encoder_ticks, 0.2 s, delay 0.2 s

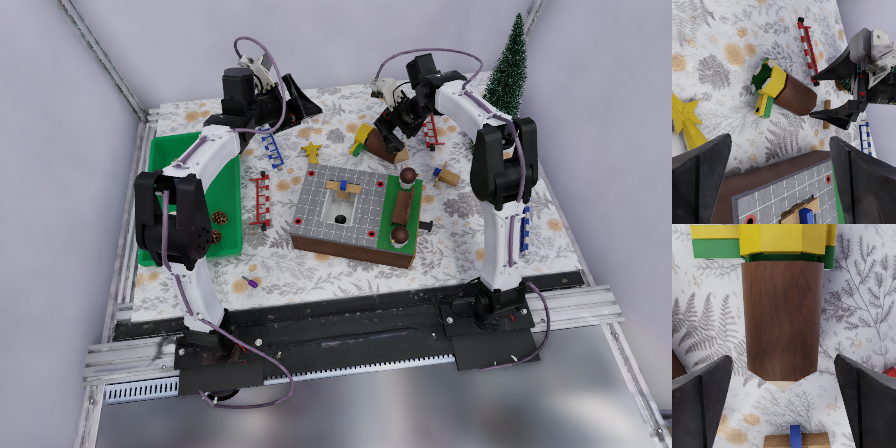R joints 10 126 107 -47 -21 -35, 484 -174 83, 32 43 -85, 77 -64 -3, 84. L joints -16 111 88 -3 31 -34, 491 61 201, 60 -71 -38, -32 -64 69, 81. Camera -167 44 881, 46 -3 -89, -11 -99 -2
2160,3479,3268,1512,1804,1648,84,1863,3316,3045,2015,2403,1658,81

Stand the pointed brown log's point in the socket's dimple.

2168,3478,3273,1514,1812,1654,85,1877,3308,3036,2022,2441,1596,85
